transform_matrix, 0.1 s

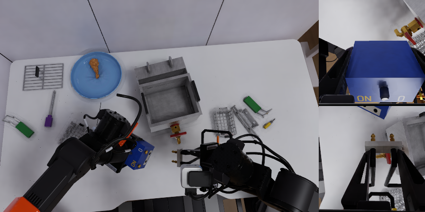R 186 -49 248, 30 61 -73, 95 -10 30, 33. L 228 89 159, 5 -41 -91, 80 -53 28, 72. Camera 168 20 837, 27 -3 -96, -10 -100 0
right matrix: -0.105 0.949 0.297 0.186 0.786 -0.104 0.610 -0.049 0.610 0.297 -0.735 0.248; gripper: 0.033
left matrix: 0.594 0.803 0.046 0.228 0.744 -0.527 -0.411 0.089 -0.306 0.278 -0.910 0.159; gripper: 0.072

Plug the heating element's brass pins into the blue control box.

right matrix: -0.104 0.949 0.298 0.186 0.786 -0.105 0.609 -0.049 0.609 0.297 -0.735 0.248; gripper: 0.000
left matrix: 0.385 0.913 0.136 0.214 0.817 -0.269 -0.510 0.062 -0.429 0.308 -0.849 0.190; gripper: 0.031
